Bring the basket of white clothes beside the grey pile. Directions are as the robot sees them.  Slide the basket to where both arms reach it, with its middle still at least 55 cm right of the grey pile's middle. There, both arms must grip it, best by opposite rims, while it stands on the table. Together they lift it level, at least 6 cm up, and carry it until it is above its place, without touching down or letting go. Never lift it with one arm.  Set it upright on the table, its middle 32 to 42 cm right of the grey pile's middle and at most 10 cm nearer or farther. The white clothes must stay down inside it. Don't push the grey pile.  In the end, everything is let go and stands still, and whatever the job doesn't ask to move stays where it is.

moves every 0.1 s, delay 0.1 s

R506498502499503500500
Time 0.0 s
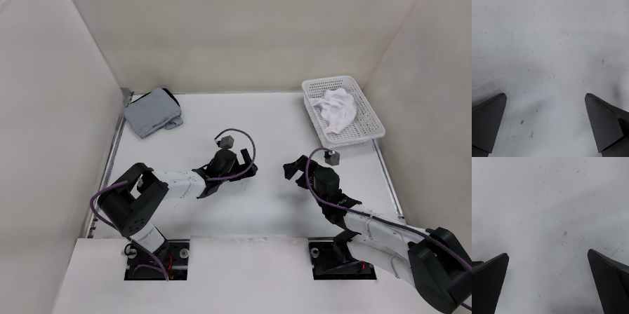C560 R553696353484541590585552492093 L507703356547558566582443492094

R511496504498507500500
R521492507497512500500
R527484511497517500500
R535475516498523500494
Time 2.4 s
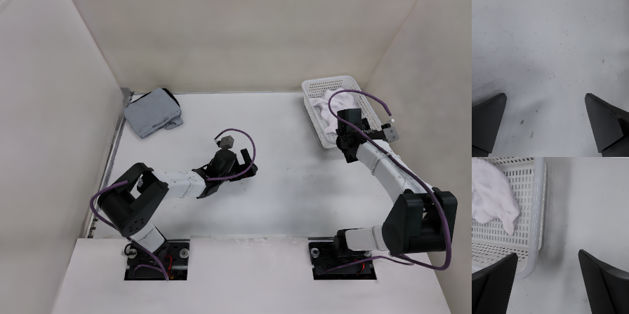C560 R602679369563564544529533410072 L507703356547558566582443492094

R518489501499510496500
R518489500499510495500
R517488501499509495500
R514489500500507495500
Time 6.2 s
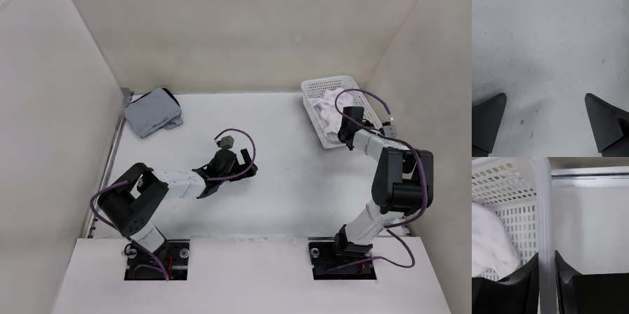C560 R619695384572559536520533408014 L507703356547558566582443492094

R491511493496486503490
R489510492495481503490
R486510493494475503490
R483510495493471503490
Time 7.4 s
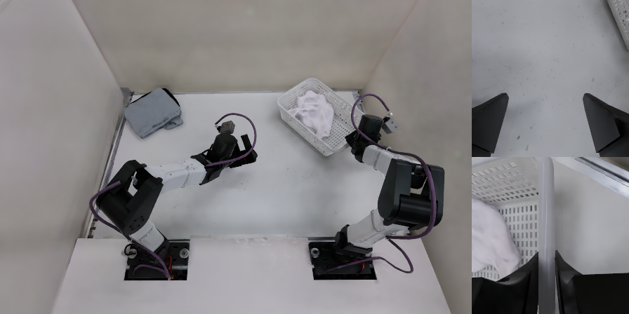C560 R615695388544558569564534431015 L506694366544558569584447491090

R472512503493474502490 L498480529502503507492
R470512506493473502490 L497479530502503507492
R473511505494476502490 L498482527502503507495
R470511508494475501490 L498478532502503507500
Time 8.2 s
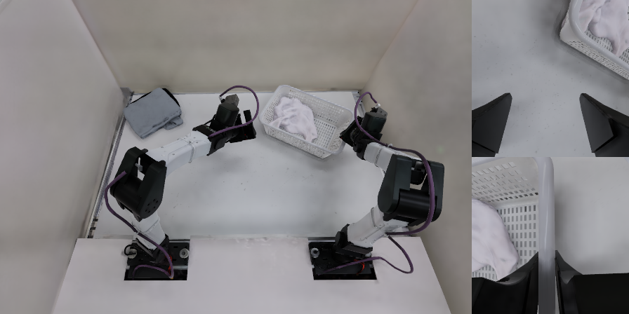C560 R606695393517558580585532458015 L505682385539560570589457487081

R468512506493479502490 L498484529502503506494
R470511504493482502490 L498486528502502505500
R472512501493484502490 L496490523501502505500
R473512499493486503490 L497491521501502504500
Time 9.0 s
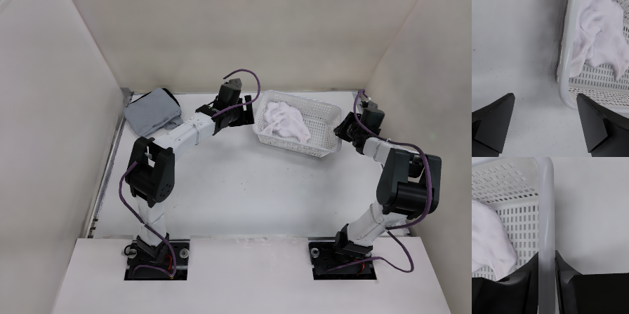C560 R601695398502557582592532476015 L505678398535563569592465485075

R479512496492491503490 L498493514
R479512495493492503490 L499493515
R480512495493492503490 L499492514
R481512495493493503490 L499492510
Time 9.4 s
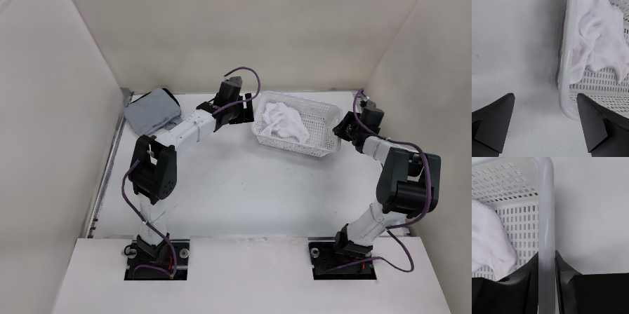C560 R600695399500558582592531478015 L504678400534563569593467484075

R481512495493493503490 L500492507
R481512495493494503490 L500492506
R482511495493494503490 L500491506
R483511494493494503490 L500491506
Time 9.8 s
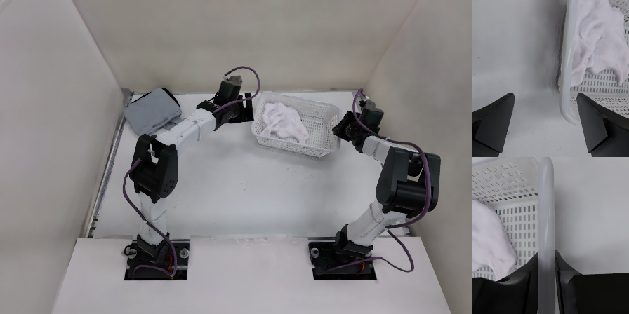C560 R599695399498558582593531480015 L504679401534564569593467484075

R488511492493496503490 L500492506
R493511491494498503490 L500495504
R497511491494500502490 L500499502
R498510493495501502490
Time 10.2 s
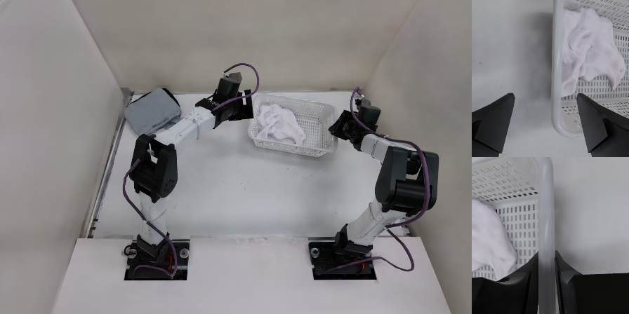C560 R595695399494559581593532484015 L504676403535562570593467483075

R499510493495501502490
R499509493496501501490
R499509494496501501490
R499509494496501501490
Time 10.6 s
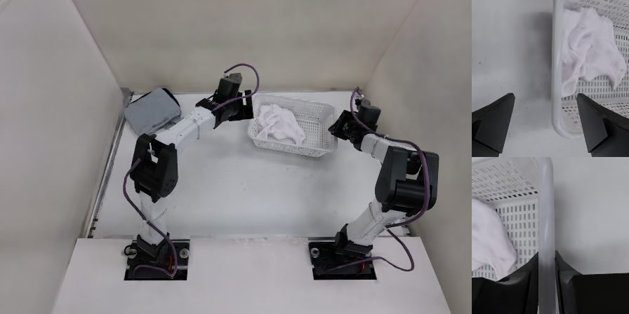C560 R595695399493559580593532484015 L504677403535562570593467483075

R499509494496501501490
R499509494496501501490
R499509494496501501490
R499509494496501501490
R499509494496501501490
R499509494496501501490
R499505494496501501490 L508510507
R499502494496501501490 L515522513
R499500494496501501490 L519527516
R500501494497501501490 L521535517501501500500
R500501495 L523534517
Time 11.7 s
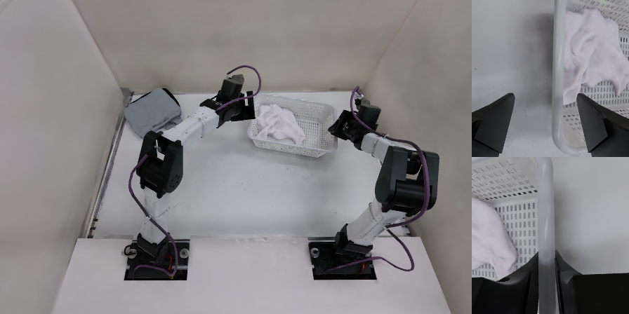C560 R595695399493561579593532484015 L506683406535564569593467483075

R500500496 L527529519504501498500
R501500496 L528523519504501498500
R501500496 L525520517504501498500
R501500496 L519512513504500498500
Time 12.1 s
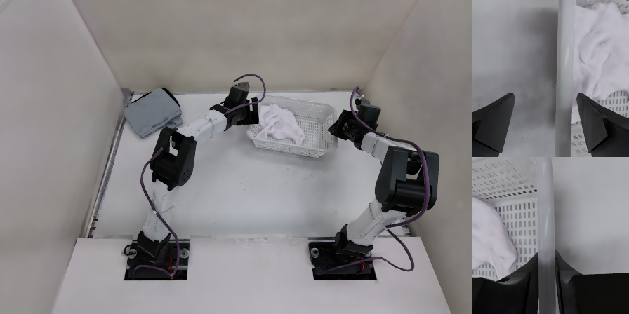C560 R595695399493561579593532484015 L512696411535565567593468483075

R501500496 L514506509504500498500
R501500496 L510499506504500498460
R501500496 L509500503503500498460
R501500496 L508500501502500499460
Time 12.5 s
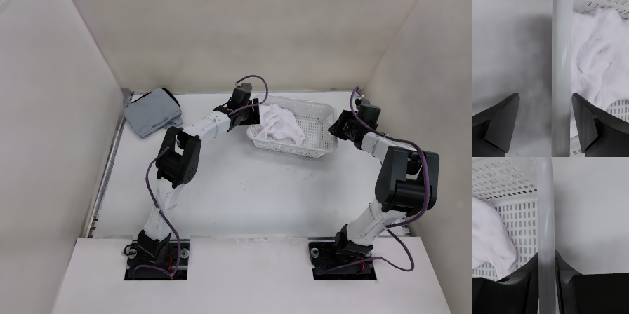C560 R595695399493561579593532484015 L514698413536564568593467481050

R502500496 L505502500502499500464
R502500496 L504503501501499500468
R503500497 L500506501500498501485
R502500497 L498506501500498501488
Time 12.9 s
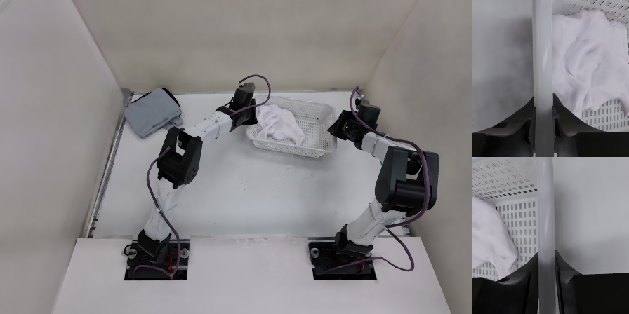C560 R594695399492561578593533484015 L517697413538562568592466479014

R502500497 L498506501500498501488
R502500497 L498506501500498501488
R502496497 L498502501
R502492497 L498498501
R502478497 L498484501
R502464497 L498470501
R503446498 L498451501
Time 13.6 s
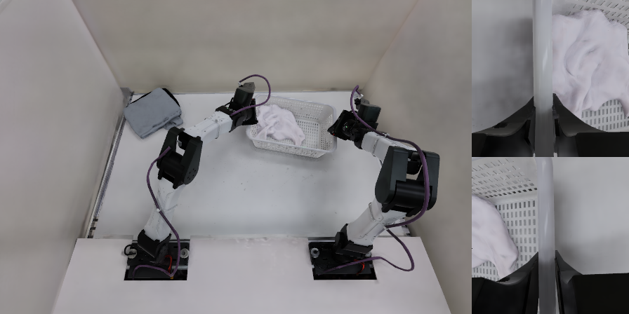C560 R594695398492564576593533483015 L517696413538563568592467479014

R504427502504501498490 L498433501
R506429508509501497490 L499439503502498498490
R507420515514501496490 L501436506505497495490
R508419517517501495490 L502437506506497494490
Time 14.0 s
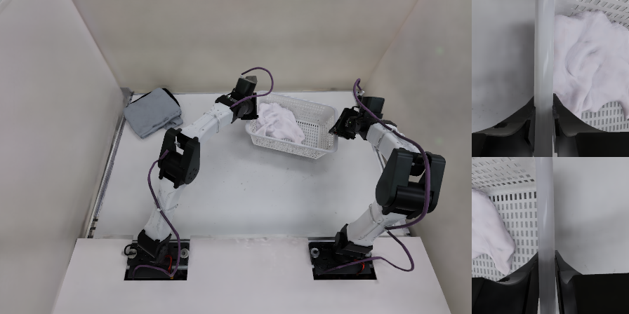C560 R593690393489574567592533478014 L516688412535567565593471479014

R508426519518501495490 L502447505505497494490
R512427528523502494490 L502460501503499495490
R514431531526503493490 L501476497501500496490
R515435532526503492490 L502482496500501497490
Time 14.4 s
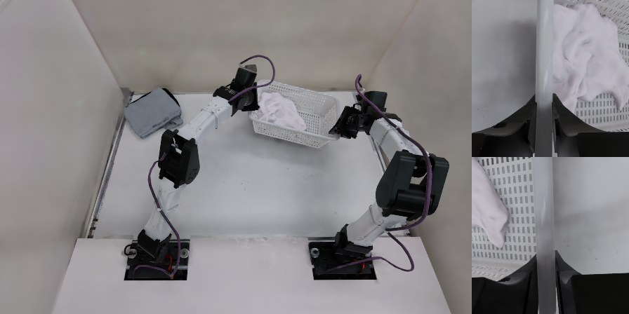C560 R591687389486578561591534476014 L516678414534564569593470481014

R516435534527503492490 L502481498501501496490
R517434535528503492490 L503479499502501496490
R516435536528502492490 L503480500503501496490
R515440535526502492490 L502484499502501497490
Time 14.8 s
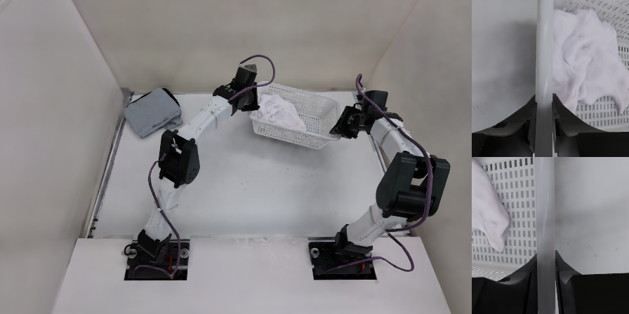C560 R591685389488578561591534476014 L516677414535564568593469481014

R511450533524501494490 L500490497
R507463530520500496490 L498494496
R505475527517500498490 L497495495
R504481525514500498490 L497495496
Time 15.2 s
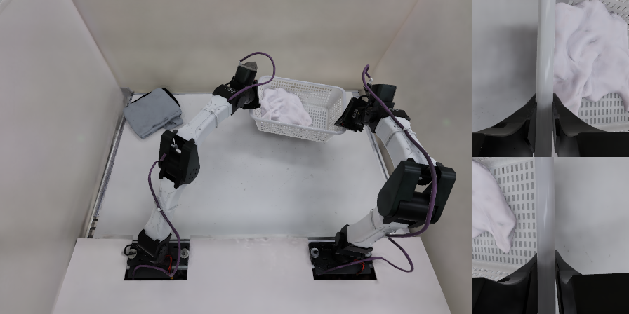C560 R593676391492572569593531479014 L517675415537562569592467481014

R504484523513500499490 L497495495
R504486520511500499490 L498495496
R504489517509500499490 L499497496
R504492514507501499490 L500500497
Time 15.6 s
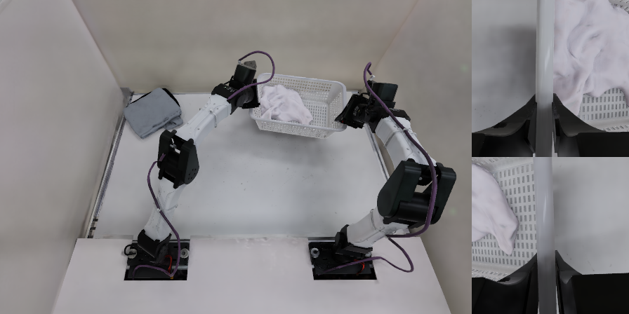C560 R593673394491567574593532482014 L517673414536562570592467481014

R504496509505501499490 L501502498
R503499506 L501503499
R503502503 L501504499
R502504500 L500505500
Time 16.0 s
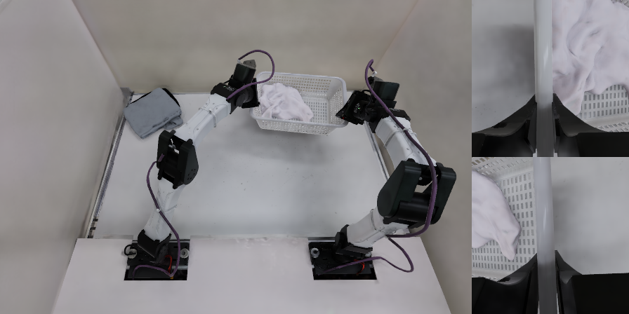C560 R593670398492562578593533484014 L516672414536562570592466482014

R502506499 L500505500
R501507498 L499505500
R501507498497501500490 L500504500
R501506498 L499505500
R501506498 L500504500
R501506498 L499504500
R501506498 L500504500
R501506498 L500504500
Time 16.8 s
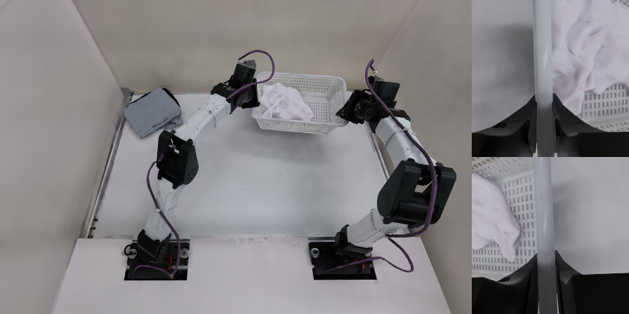C560 R594670398492562578593533484014 L516673414537562569592466482014

R501504498 L500503500
R500503498 L500502501
R500502498
R501502498
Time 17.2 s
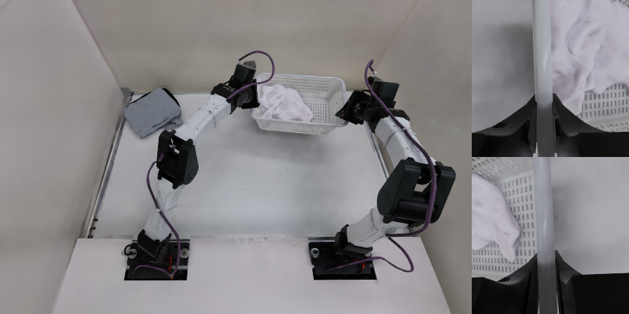C560 R594671398491562578593533484014 L516673414537562569592466481014

R501501498
R500501498
hold
hold
hold
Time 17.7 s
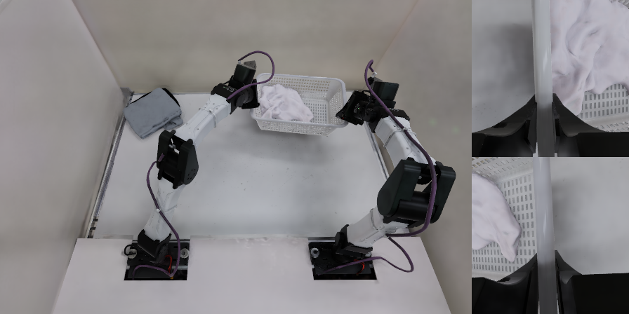C560 R594671398491563577593533483014 L516673414537562569592467481014

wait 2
R490500501 L490500502
R480501502 L480500502
R466501503 L467499502
R456501504 L453496503
R456499505 L453490503
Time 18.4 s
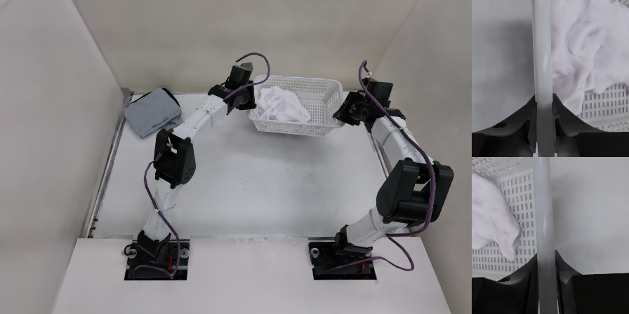C560 R589672397493565576593531482014 L512676414538563568592465481014

R456499505503500501490 L453489503
R457499505504501500490 L455490504
R455500506504501500490 L453491504503500500490
R467500506504501500490 L464490504503499500490
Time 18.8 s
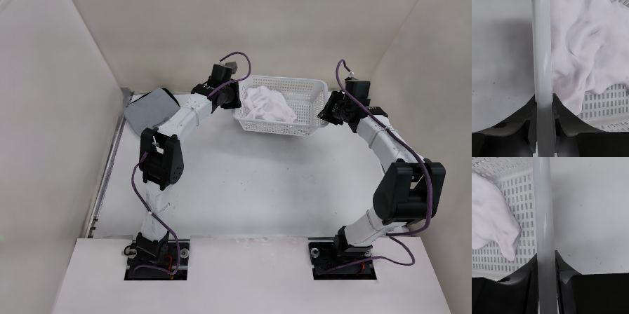C560 R575672398492566575593532482014 L498675414537564567592466481014

R466500507504500500490 L463489504503499500490
R464500507503500500490 L462489504503499499490
R456500507 L455490504503499499490
R466498508503500499490 L463488504503499498490
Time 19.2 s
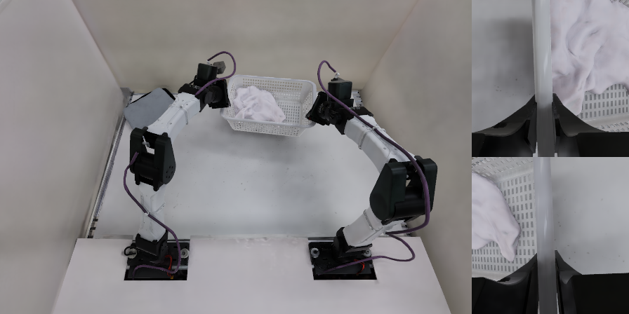C560 R564674398492566575593532481014 L487676415537565566592467481014

R465495508504500499490 L463485504504499498490
R465495507504500499490 L463485504504499498490
R457496507504500499490 L456487503504499498490
R467497506503501499490 L464488503504499498490
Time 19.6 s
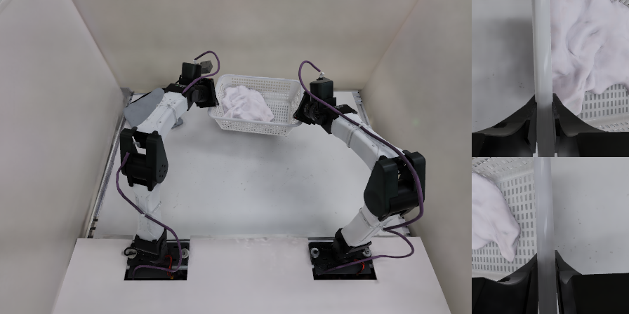C560 R553674399492565575593532482014 L475676416536565567593467481014

R472509505503501499490 L469500502503499498490
R477519504 L475510502503499497490
R475527504 L475518502503499497490
R482538505503501499490 L478527503503499498490
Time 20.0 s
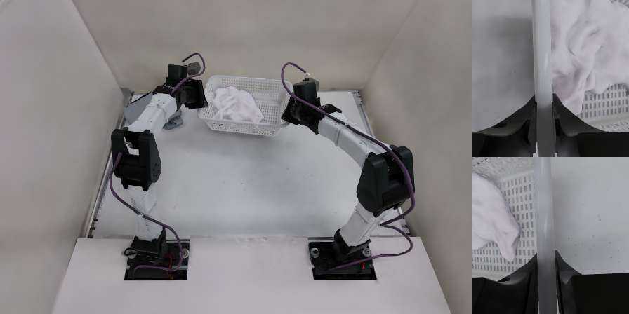C560 R543677400492565575593532483014 L466679416536565567593467482014

R489544504503501499490 L486531503504500499490
R497536503504502499490 L495523504505500499490
R501533503504501499490 L500521505505500498490
R502531504504502499490 L502520507505500498490
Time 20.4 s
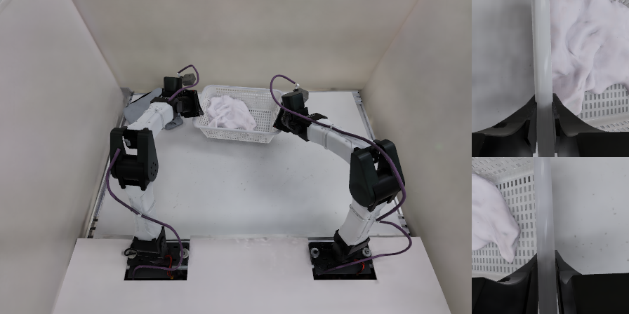C560 R538688400491566575593532483014 L460690415535566566593467483014

R502529503504502499490 L503519508505501498490
R503528502503502498490 L503519507504501497490
R504522500502502498490 L504516506503501497490
R504518499501502498490 L504512504502501497490
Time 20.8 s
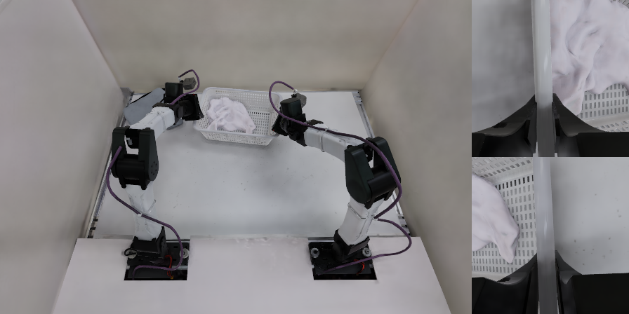C560 R537694401490564576593533484014 L460694416534564569593469483014

R504516497500501498530 L505511502501501497529
R505515496500501498530 L505511501500501497529
R505514495500501498527 L505511501500501496526
R503518491497500498500 L505510500498499495500
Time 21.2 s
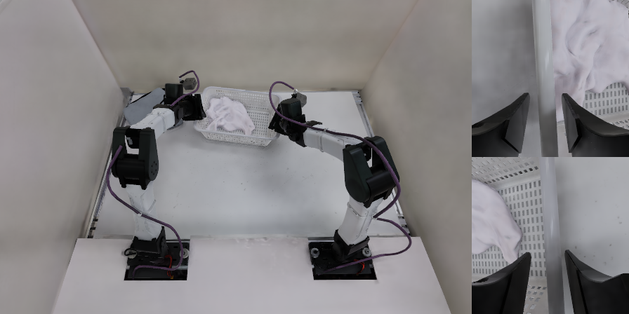C560 R538693403491561579593534484042 L459694417534563570594471480041

R503521488495500497500 L506511499497499494500
R503523487494499497500 L506511499497498493500
R502521487495499498500 L505511499497498494500
R503506483496499498500 L499498493497498495500
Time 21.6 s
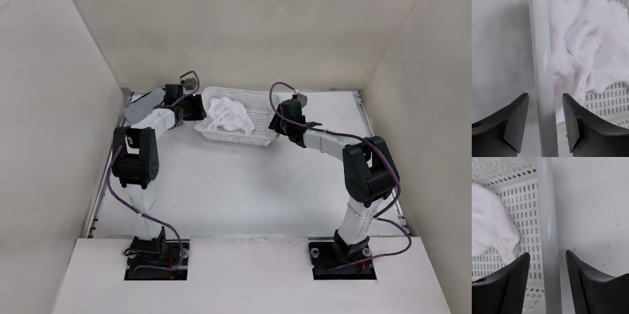C560 R539695403493561579593533483043 L460696417536562570593471479042

R504488479 L492482488498498496500
R506464472499499500513 L483463478499498497513
R510442464501500500513 L475446469499498498513
R511426459502500501525 L471428464500499499525
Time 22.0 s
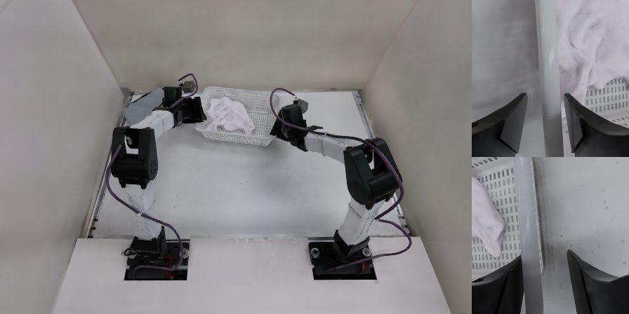C560 R541696397494565576594530481050 L458696414537564568592467481050

R507443468502500501516 L479434475503500499516
R507454464499499500512 L480438472502501500511
R505480473496499499500 L489462479
R503492478495499498500 L492476483
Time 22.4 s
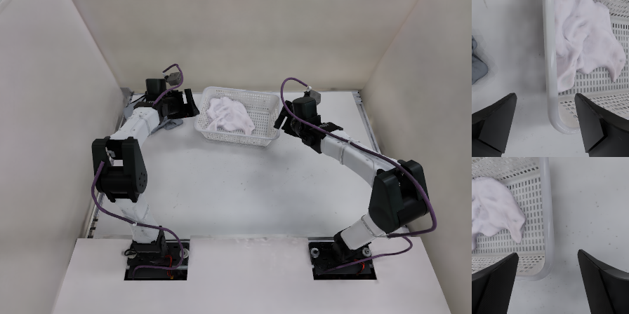C560 R544677389493560580593533483070 L451680407537561570592465482070

R501493486497500499500 L495479491
R499494490 L498478494
R499492492 L498476497504501501500
R498491493 L497475498504500501500
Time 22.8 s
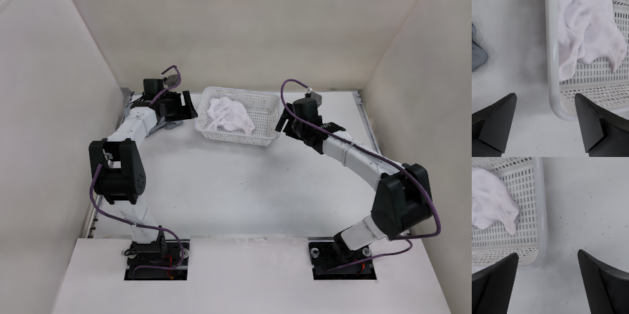C560 R544677386494563577594530482070 L450681404537565567592465483070

R499490495 L498475500505500501500
R499489498 L498479501505500501500
R499492500 L498487502503500501500
R499495502 L498498501
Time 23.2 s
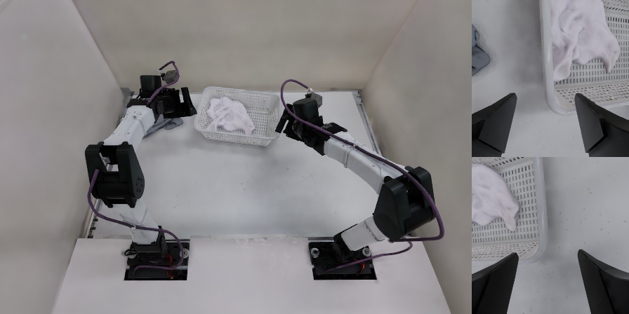C560 R544676384494564577594530482070 L450674404537562569592466481070

R499497503 L499505501
R499497503 L499508500
R498496503 L500508500
R499497503 L500507501
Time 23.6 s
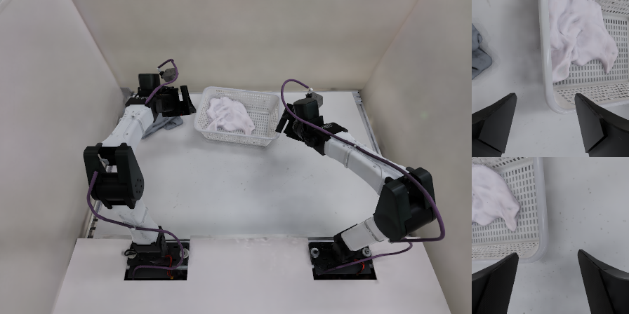C560 R544676384494564577593531482070 L450673404537561570592466481070

R499499502 L500507501
L500507501
R500502501 L500507501
L500507501
L500506501
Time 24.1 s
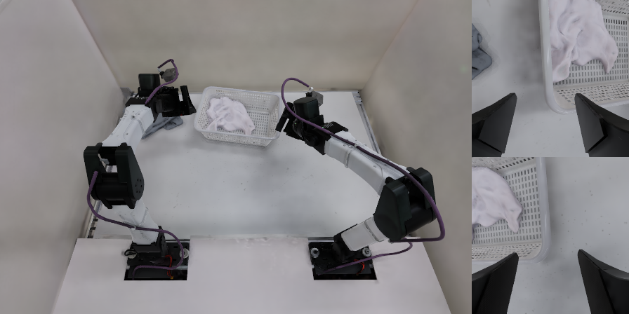C560 R544675385494563578593531482070 L450673404537562569592466481070

L500504500
hold
hold
hold
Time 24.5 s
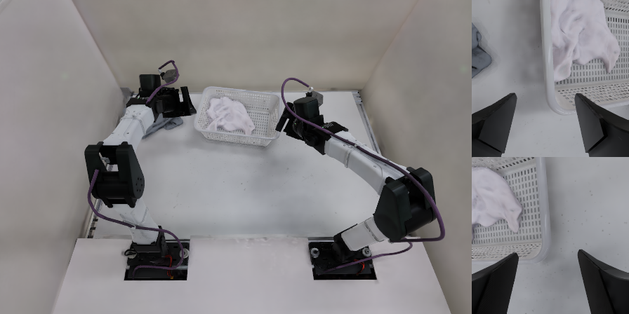C560 R544675385494563578593531482070 L450674404537562569592466481070

hold
hold
hold
hold
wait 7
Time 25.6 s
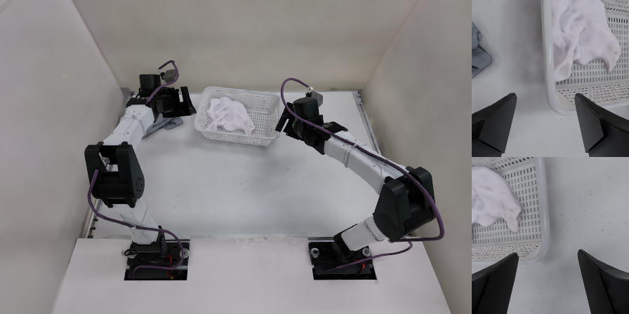C560 R544675385494563577593531482070 L450674404537563569592466481070

done
